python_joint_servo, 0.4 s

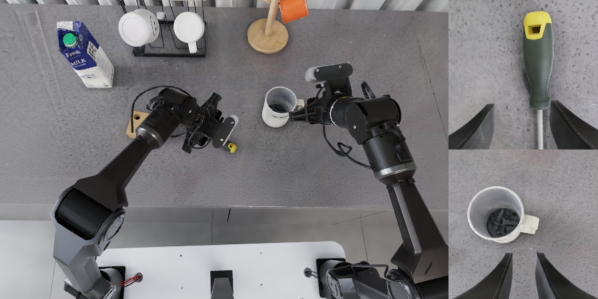R joints 12 87 -81 0 59 1, 372 -221 184, 52 10 -85, 19 -98 0, 20. L joints -32 116 -97 -11 59 97, 382 22 50, 17 -27 -95, -81 51 -30, 47. Camera 66 1 789, 33 -2 -94, -3 -100 1
right.servo_j([0.203, 1.514, -1.419, 0.000, 1.034, 0.015])
right.gripper.move(0.020)
left.servo_j([-0.553, 2.016, -1.690, -0.185, 1.037, 1.686])
left.gripper.move(0.047)

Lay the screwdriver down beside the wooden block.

left.servo_j([-0.573, 2.050, -1.648, -0.213, 1.068, 1.678])
left.gripper.move(0.046)
